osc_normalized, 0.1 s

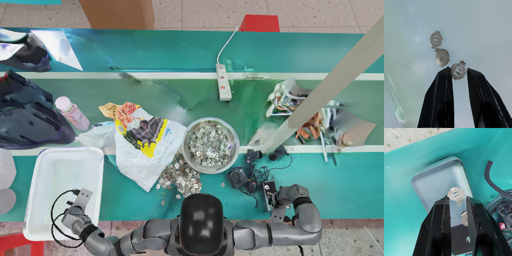R 125 -312 69, -8 3 -100, 24 97 1, 15. L 85 515 35, 33 26 -91, -30 -88 -36, 16. Camera 26 46 1149, 37 0 -93, 4 -100 2

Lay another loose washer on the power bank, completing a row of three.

[0.000, 0.000, 0.000, 0.000, 0.000, 0.000, 1.00, 0.000, 0.000, 0.000, 0.000, 0.000, 0.000, 1.00]
